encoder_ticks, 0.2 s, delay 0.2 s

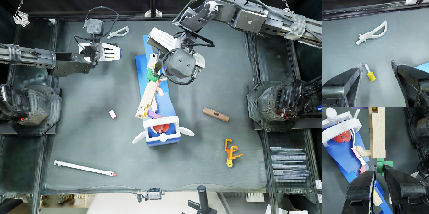R joints -18 -1 -1 34 68 -98, 25 -17 291, -37 52 -77, 34 85 40, 8. L joints 19 3 44 -104 -42 57, 247 173 78, 73 -17 -66, -16 -98 8, 44. Camera -198 -18 812, 25 -1 -97, -2 -100 1
1840,2037,2035,2434,2826,928,8,2266,2087,2547,860,1571,2694,44

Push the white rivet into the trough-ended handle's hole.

1840,2037,2035,2434,2826,928,0,2149,2257,2406,665,1289,2572,44
